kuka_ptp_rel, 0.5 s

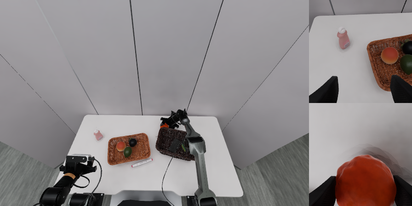R joints 6 148 -127 28 66 7, 521 -136 42, 7 47 -88, -15 -87 -48, 66. L joints -2 23 -32 2 52 -2, 170 308 281, 79 1 -62, 0 -100 -2, 65. Camera -64 -50 1000, 66 0 -75, 1 -100 1

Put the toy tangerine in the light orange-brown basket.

R: PTP_REL {A1 3.32, A2 -1.85, A3 -7.85, A4 -0.68, A5 1.71, A6 1.96}
R: GRIP(25.7)
